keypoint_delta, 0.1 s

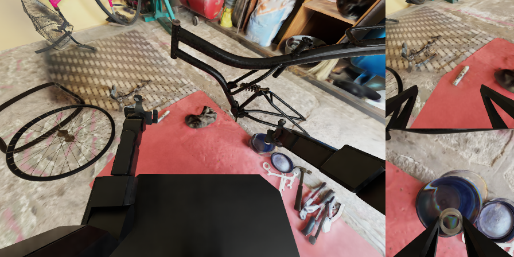R 445 656 293, 11 95 28, 92 1 -40, 35. L -248 507 393, -10 51 85, 99 16 2, 99. Base. Camera 770, 0 87 49, 100 0 0

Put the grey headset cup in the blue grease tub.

R504503500515499492483499507 L500500500
